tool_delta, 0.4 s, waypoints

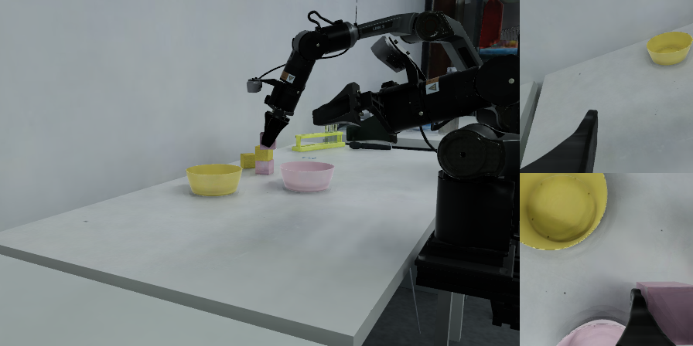R 17 147 1081, -38 93 4, 10 0 100, 32. L 115 73 710, -82 28 50, 57 30 76, 100. Camera 245, 0 20 98, 100 0 0

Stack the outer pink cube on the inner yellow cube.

R510555485491502519468 L500500500
